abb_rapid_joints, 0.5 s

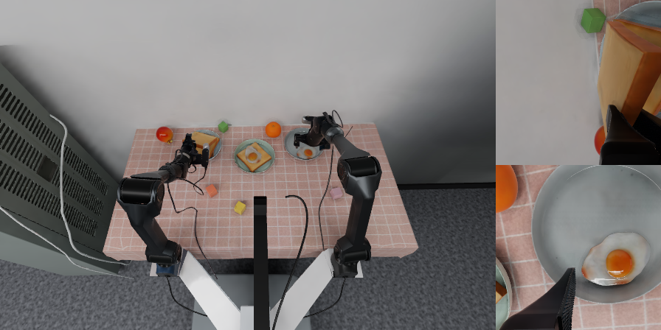R joints 8 119 -91 0 51 15, 457 -235 63, 25 3 -97, -10 -99 -6, 96. L joints -6 101 -43 1 -25 93, 450 258 106, 87 -5 -48, -47 18 -87, 11. Camera -194 10 976, 52 2 -85, 0 -100 -2
T_ROB_R: MoveAbsJ [8.0,119.3,-91.4,-0.3,51.3,14.5], vmax, fine, tool0;
T_ROB_R: g_MoveTo 96.0;
T_ROB_L: MoveAbsJ [-5.7,100.8,-42.7,1.1,-25.3,93.4], vmax, fine, tool0;
T_ROB_L: g_MoveTo 10.9;

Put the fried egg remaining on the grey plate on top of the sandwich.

T_ROB_R: MoveAbsJ [7.5,130.8,-106.4,0.2,64.8,16.2], vmax, fine, tool0;
T_ROB_R: g_MoveTo 96.5;
T_ROB_L: MoveAbsJ [-14.4,101.4,-44.2,1.2,-24.5,93.4], vmax, fine, tool0;
T_ROB_L: g_MoveTo 10.0;
